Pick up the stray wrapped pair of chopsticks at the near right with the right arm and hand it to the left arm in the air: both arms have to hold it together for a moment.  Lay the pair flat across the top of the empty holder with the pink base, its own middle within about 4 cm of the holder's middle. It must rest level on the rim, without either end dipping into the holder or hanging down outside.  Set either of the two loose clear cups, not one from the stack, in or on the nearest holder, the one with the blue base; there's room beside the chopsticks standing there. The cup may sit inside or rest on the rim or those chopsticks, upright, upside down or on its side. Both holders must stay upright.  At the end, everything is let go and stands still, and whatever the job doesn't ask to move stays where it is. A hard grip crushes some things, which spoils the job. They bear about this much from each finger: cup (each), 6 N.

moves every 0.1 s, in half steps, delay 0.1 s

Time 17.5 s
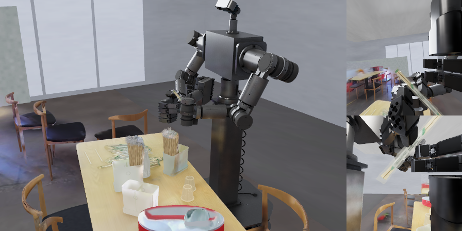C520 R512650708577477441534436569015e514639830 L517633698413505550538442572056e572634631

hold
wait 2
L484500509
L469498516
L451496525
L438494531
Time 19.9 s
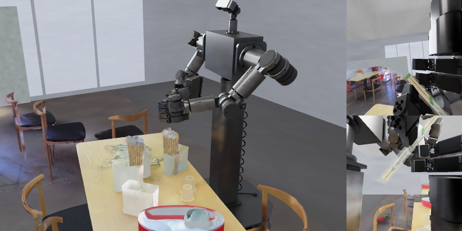C520 R511650708577477441534436569015e514640829 L503632706414506551539442572018e560622633

hold
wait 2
R500498500500500500536 L500500500500500500494
R500500500500500500536 L500500500500500500494
R500500500500500500509
hold
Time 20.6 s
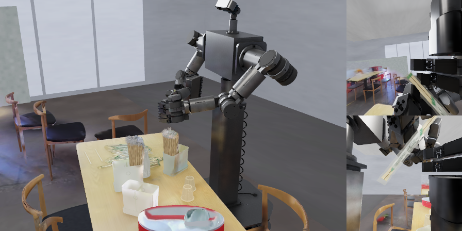C520 R511650708577477441534436569051e514639829 L503632706414506551539442572012e560623633

hold
hold
R491504507 L513492492
R479506516 L527482484
R459512530 L541476455501492496500
R444518544 L553470430505484493500
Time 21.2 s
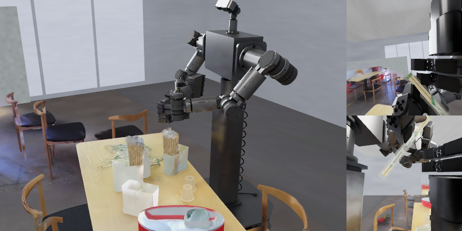C520 R506652713577475441533436570051e511638832 L509626699412507547534441573012e566629632

R436522549 L522494408507470486500
R433522550 L487520393509458480500
R433520550 L478528390511454476500
R435522551 L477528392509454474500
R435520551 L477528392509456476500
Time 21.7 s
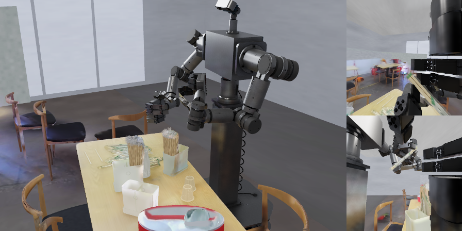C520 R489657726577475441533436570050e505633836 L507630673404522515496432573012e579640629

R436520549 L477526392509454476500
R445518540 L478526390511454476500
R457514531 L480526391511456476500
R471510522 L477526392509454476500
R485506512 L477524392509454476500
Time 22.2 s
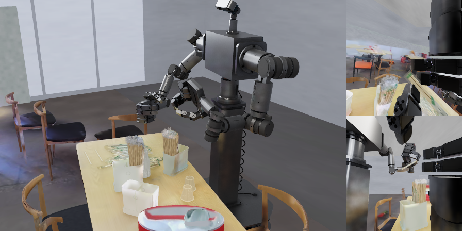C520 R476661736577476440533436569050e502630836 L499638640416547474446433551012e587645627

R494502504 L479524393511456476500
L477524392509454476500
L477524392509454476500
L477522392508456477500
L477524392509456476500
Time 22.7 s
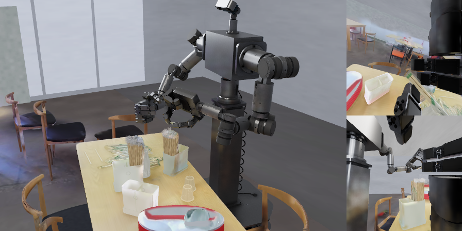C520 R475661737577476440533436569050e502630836 L493646610448569449416448515012e586645626

L477522392511454476500
L477520392510454478500
L476520394508456477500
L475526393509456476500
L473530392511456476500
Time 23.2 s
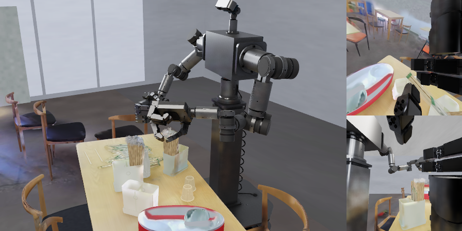C520 R475661737577476440533436569050e502630836 L487653580491581443409470471012e579641622

L467552408511466483500
L460572422510476489500
L459590449512488496500
L460602469512498502500
L466596482509500503500
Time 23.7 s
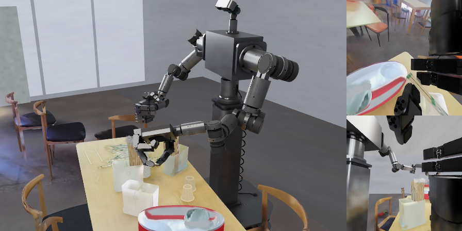C520 R475661737577476440533436569050e502630836 L477674565504586450413479456012e571635616

L472582488508502503500
L485566495506502502500
L496554499
L498534499
L500520500
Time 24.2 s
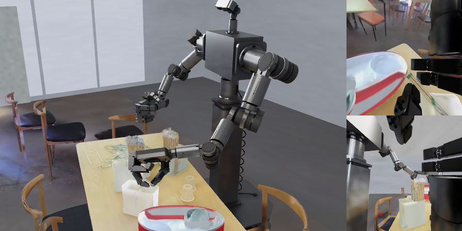C520 R475661737577476440533436569050e502630836 L474691563503588452413479456012e567631609

L500508500
hold
hold
hold
L500506500
L499512497
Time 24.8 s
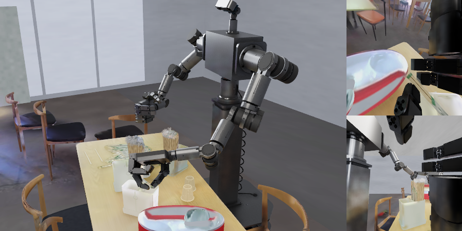C520 R475661737577476440533436569050e502630836 L474692563503588452413479456012e567629608

L499516497
L499518497
L500516500
L500510500
L500504500
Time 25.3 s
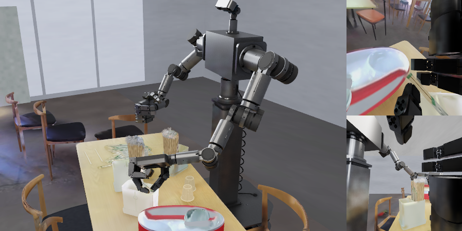C520 R475661737577476440533436569050e502630836 L474697562503588452413479456012e566627605

hold
hold
hold
L500500500502500501529
L500500500502500501529
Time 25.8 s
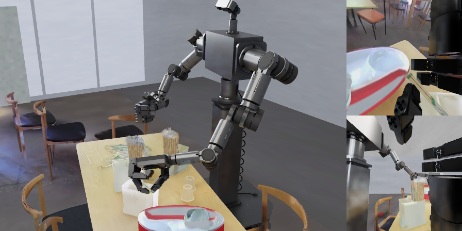C520 R475661737577476440533436569050e502630836 L474697562503588453413479456037e566627604

L501500498500500500507
hold
hold
hold
L501482496
L502464494
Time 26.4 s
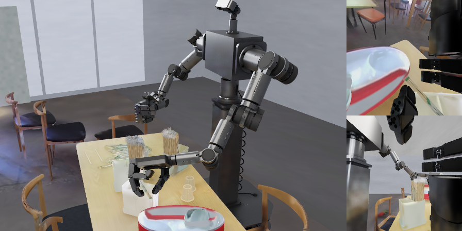C520 R475661737577476440533436569050e502630836 L474693561503588453413479455041e568630606

L524448511499506497500
L542434532499514496500
L565466562496524494500
L578498585498530493500
L583510594500530489500
